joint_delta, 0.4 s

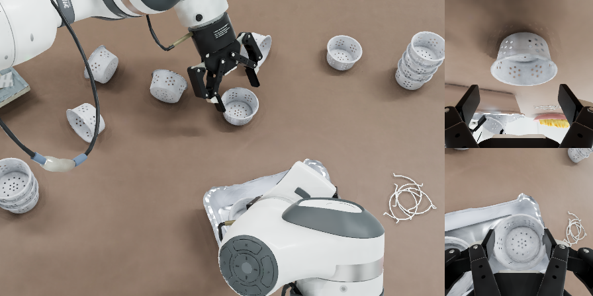R joints 6 -20 44 -156 -47 139 79, 357 -175 80, 59 -33 -73, 1 -91 42, 68. L joints -9 57 -43 -62 -2 102 -79, 555 -68 57, -46 -44 -77, 71 -70 -3, 88. Camera 2 -2 867, 48 -4 -88, 4 -100 7

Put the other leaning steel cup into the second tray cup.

R463543534530483494636460 L497521501501501520517500
